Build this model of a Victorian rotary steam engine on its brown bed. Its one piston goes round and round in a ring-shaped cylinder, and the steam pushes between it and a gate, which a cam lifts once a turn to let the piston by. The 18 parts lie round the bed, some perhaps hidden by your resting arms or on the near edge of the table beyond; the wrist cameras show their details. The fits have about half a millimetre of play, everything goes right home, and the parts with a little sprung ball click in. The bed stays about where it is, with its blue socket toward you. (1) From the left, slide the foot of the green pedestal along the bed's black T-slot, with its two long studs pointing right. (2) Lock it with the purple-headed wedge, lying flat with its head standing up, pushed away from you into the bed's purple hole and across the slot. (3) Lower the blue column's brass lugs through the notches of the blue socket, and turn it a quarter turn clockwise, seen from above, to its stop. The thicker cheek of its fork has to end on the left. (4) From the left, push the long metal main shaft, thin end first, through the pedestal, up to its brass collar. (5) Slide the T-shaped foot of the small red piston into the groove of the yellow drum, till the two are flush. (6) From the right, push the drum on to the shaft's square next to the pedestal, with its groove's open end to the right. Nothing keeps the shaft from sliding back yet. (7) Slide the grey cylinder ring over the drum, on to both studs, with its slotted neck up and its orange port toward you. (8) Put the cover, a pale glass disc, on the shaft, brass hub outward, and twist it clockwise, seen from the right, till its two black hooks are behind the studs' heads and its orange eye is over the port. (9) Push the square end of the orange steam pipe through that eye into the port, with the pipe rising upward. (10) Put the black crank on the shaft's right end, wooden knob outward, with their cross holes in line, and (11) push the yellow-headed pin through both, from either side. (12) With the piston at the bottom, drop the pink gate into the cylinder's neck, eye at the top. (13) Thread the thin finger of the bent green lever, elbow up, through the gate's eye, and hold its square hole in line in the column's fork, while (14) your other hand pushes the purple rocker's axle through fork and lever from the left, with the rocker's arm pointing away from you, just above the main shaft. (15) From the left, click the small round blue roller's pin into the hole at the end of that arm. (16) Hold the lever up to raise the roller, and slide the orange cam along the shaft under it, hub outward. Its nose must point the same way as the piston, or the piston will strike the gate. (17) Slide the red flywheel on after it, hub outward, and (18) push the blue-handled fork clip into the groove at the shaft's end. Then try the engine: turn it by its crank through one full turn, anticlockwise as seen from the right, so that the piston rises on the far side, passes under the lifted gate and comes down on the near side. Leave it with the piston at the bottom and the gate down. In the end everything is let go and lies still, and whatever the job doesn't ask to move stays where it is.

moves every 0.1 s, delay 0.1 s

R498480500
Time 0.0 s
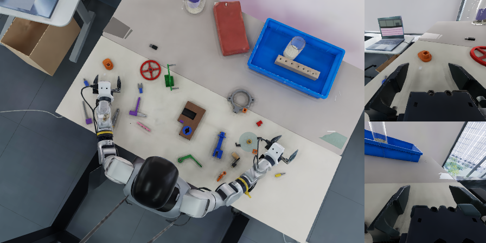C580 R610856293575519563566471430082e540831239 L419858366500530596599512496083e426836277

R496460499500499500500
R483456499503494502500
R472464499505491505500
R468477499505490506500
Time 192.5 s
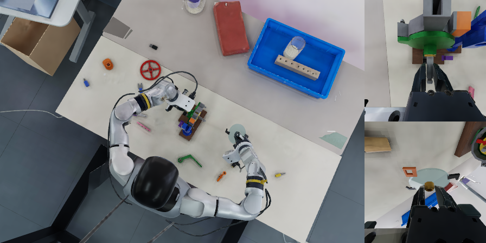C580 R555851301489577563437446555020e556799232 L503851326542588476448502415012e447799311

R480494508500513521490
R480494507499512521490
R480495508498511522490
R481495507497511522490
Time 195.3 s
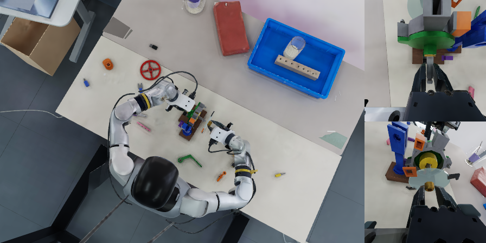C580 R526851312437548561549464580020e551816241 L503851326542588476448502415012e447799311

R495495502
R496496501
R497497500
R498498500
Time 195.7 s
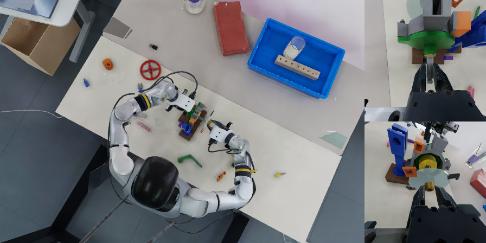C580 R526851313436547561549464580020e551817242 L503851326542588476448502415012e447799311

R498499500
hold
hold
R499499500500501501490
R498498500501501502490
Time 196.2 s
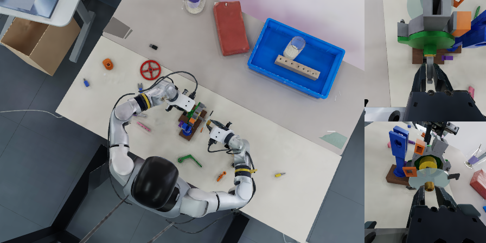C580 R525850313435546560548464580020e551817242 L503851326542588476448502415012e447799311

R499499500
hold
R499500501
R497500502
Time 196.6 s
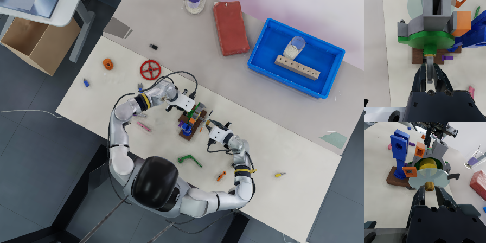C580 R524850313435545561549464579020e551817242 L503851326542588476448502415012e447799311

R496501503
R495501503
R495501503
R495501503
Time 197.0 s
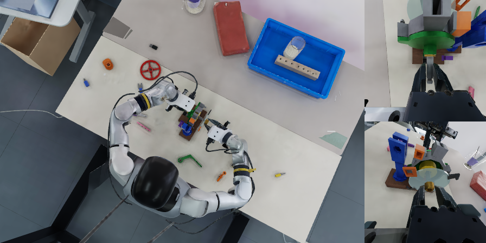C580 R523849314435544561550465579020e551817242 L503851326542588476448502415012e447799311

R497501502
R499501501
hold
hold
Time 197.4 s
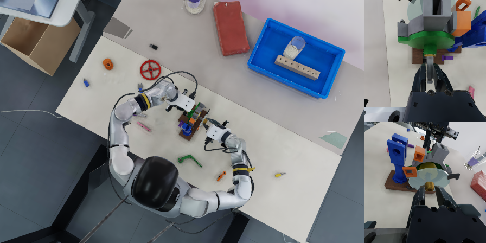C580 R522850314435544561550465579020e550817243 L503851326542588476448502415012e447799311

hold
R499501502
R497502503
R496502503500500498490
R496501503
R496501503
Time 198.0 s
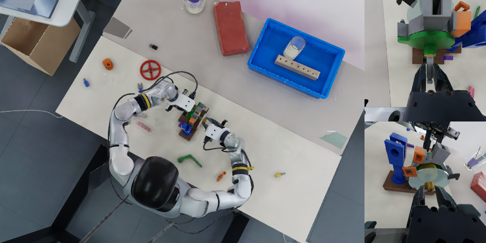C580 R520850315435545561549463579020e550817243 L503851326542588476448502415012e447799311

R496501503
R497501503
hold
hold
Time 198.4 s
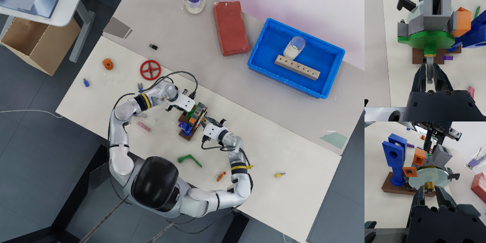C580 R519850316435545561549463579020e550818244 L503851326542588476448502415012e447799311

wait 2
R498501502
R495500503
R494500504
R495500503
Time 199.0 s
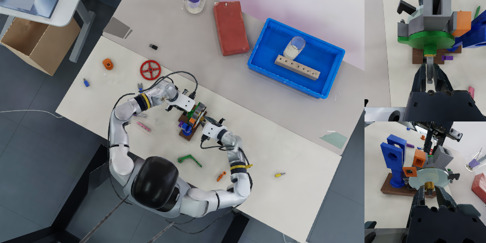C580 R518850317435545561549463579020e550818245 L503851326542588476448502415012e447799311

R495500503
R495498502
R495497502501499501490
R496497501
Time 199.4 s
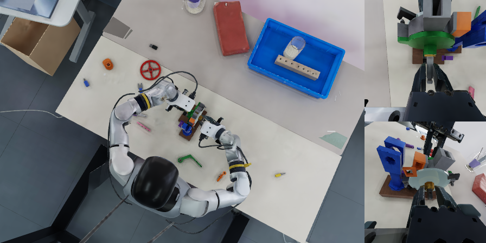C580 R517850318436546561549464579020e549818245 L503851326542588477448502415012e447799311

R497498501
R497498501
R497498501
R497498501
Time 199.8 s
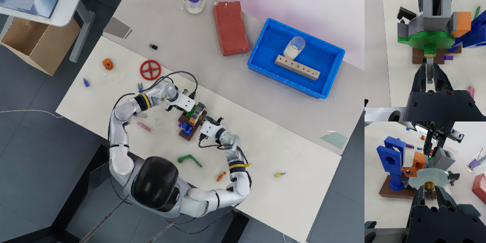C580 R517850318435546561549463579020e549818245 L503851326542588477448502415012e447799311

R497498501
R497498501
R497498501
R497498501497500504490
R498498501493499506490
R498498500489499508490
R499499500489500509490
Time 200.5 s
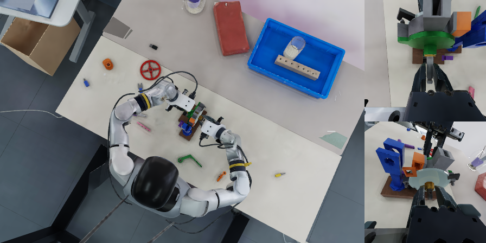C580 R517850318433547558550471582020e549818247 L503851326542588477448502415012e447799311

R499499500489500509490
R499498501489500509490
R499498501488500509490
R499498501488500509490
